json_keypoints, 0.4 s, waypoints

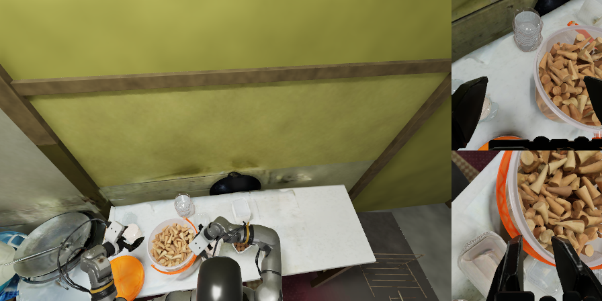R 218 106 222, -7 54 -84, 66 66 37, 25. L 235 342 289, 70 -41 -58, -49 -87 3, 82. Camera -81 0 1132, 66 -1 -75, -1 -100 1
{"right": {"points": [225.9, 41.2, 322.7, 202.8, 90.9, 213.6, 232.2, 120.4, 230.0]}, "left": {"points": [150.6, 391.6, 358.5, 210.1, 297.7, 290.4, 259.6, 386.6, 287.1]}}

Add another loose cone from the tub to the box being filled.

{"right": {"points": [226.7, 134.9, 293.2, 200.5, 194.9, 190.4, 226.4, 223.8, 209.8]}, "left": {"points": [150.6, 391.6, 358.6, 210.2, 297.7, 290.6, 259.7, 386.6, 287.3]}}
